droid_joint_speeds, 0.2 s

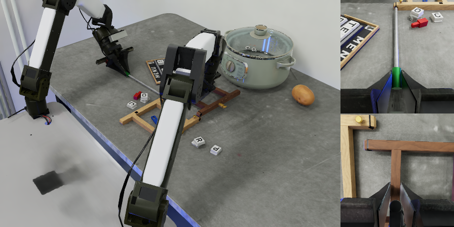R joints 33 140 127 -69 -13 -61, 414 1 33, -3 26 -96, 100 6 -1, 14. L joints 25 127 83 -70 50 123, 348 316 15, 6 -81 -58, -100 -8 1, 14. Camera -263 -715 736, 49 62 -61, 78 -62 0

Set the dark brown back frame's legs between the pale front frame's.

[0.06, 0.09, 0.17, -0.07, 0.03, 0.04, 1.00, 0.00, 0.00, 0.00, 0.00, 0.00, 0.00, 1.00]
